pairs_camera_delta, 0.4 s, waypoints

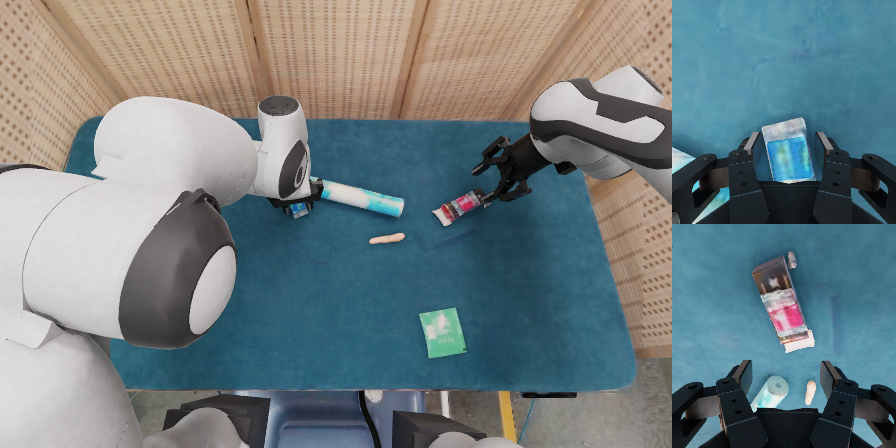R 335 -91 819, -45 40 80, 17 91 -37, 60. L -96 -43 908, 1 50 87, -98 17 -9, 46. Camera 846, 2 -37 -93

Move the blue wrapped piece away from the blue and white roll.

R: position x=+0 y=+0 z=+0 rotation rx=+0.0 ry=+0.0 rz=+0.1 | L: position x=+1 y=-1 z=+0 grip=-40
